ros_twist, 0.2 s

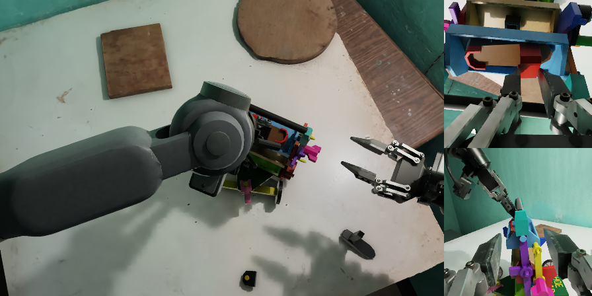R 426 -70 252, 38 93 0, 93 -38 1, 48. L 485 100 225, 44 -22 -87, 34 94 -7, 20. Camera 183 140 922, 33 2 -94, 6 -100 0

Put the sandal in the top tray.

right_twist: {linear: {x: 0.000, y: 0.000, z: 0.000}, angular: {x: 0.00, y: 0.00, z: 0.00}}
right_gripper: {position: 0.048}
left_twist: {linear: {x: 0.001, y: 0.001, z: 0.004}, angular: {x: 0.00, y: 0.00, z: 0.00}}
left_gripper: {position: 0.000}
